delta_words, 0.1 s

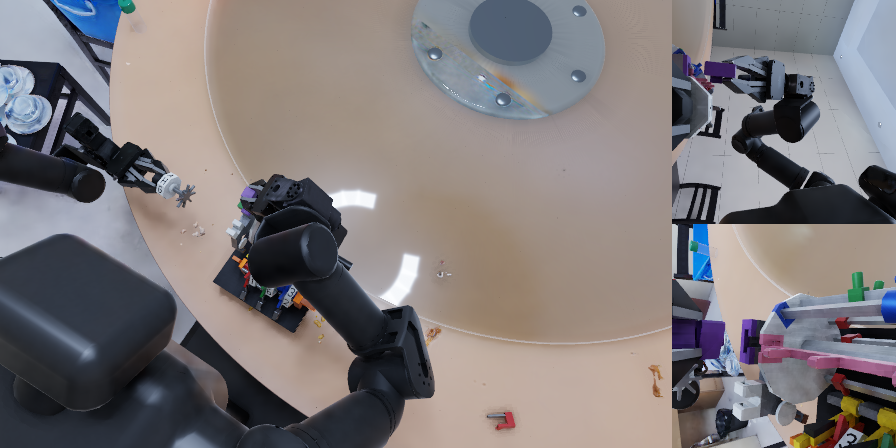R -163 752 297, -62 69 37, -49 4 -87, 22. L -367 789 346, 83 -27 -50, -52 -1 -86, 26. Camera 1010, 0 95 30, 100 0 0

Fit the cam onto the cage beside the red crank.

R left 2 down 5 near 1 tipnear 1 cw 1 tipleft 1 close 22 L right 0 tipaway 0 close 26
